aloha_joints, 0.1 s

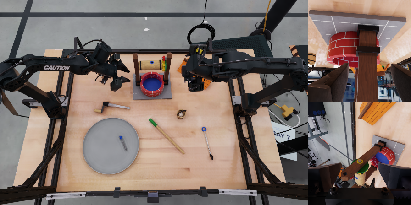R joints -5 80 75 -56 34 -23, 122 -152 247, 60 36 -72, -76 -2 -65, 79. L joints 35 86 41 0 22 -160, 162 112 97, 7 -75 -66, 99 11 -1, 50. Camera -304 6 933, 36 -2 -93, -2 -100 2
[0.616, 1.499, 0.709, 0.000, 0.378, -2.796, 0.62, -0.085, 1.399, 1.301, -0.985, 0.589, -0.407, 0.99]

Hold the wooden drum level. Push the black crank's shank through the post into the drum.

[0.622, 1.495, 0.711, -0.022, 0.382, -2.794, 0.63, -0.085, 1.399, 1.301, -0.985, 0.589, -0.407, 1.00]
